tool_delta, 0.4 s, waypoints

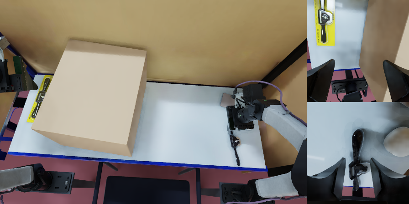R 381 831 246, -4 99 16, 100 3 6, 46. L -415 575 305, 19 84 51, 98 -20 -3, 87. Camera 860, 2 91 40, 100 -3 0

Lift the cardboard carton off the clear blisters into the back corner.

R520473464508519479541 L521508510474522482500
